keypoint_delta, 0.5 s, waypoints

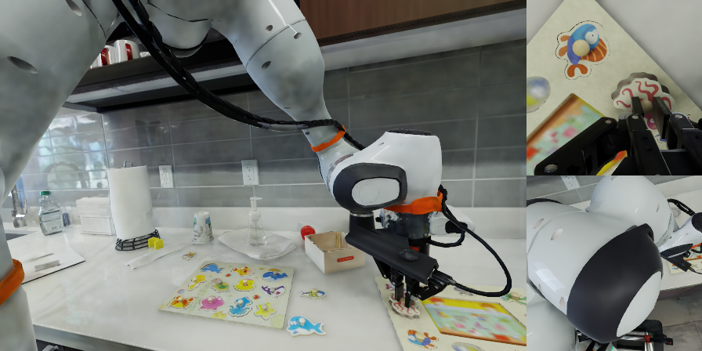R 272 319 414, 9 98 17, -49 -11 87, 13. Camera 352, -1 11 99, 100 7 0

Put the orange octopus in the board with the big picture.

R495505495496499507506501490
